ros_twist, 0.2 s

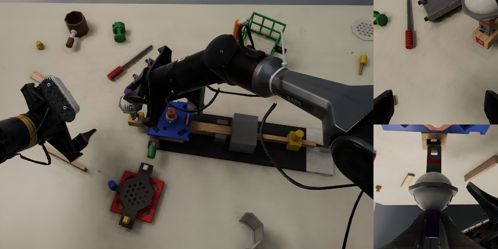R 343 118 139, 11 76 -64, -99 15 1, 15. L 324 236 94, 61 -37 -70, -75 -57 -34, 90. Camera -4 23 705, 44 -2 -90, -1 -100 1

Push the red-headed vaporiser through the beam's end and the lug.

right_twist: {linear: {x: 0.001, y: 0.002, z: -0.008}, angular: {x: 0.00, y: 0.00, z: 0.00}}
right_gripper: {position: 0.000}
left_twist: {linear: {x: 0.000, y: 0.000, z: 0.000}, angular: {x: 0.00, y: 0.00, z: 0.00}}
left_gripper: {position: 0.090}
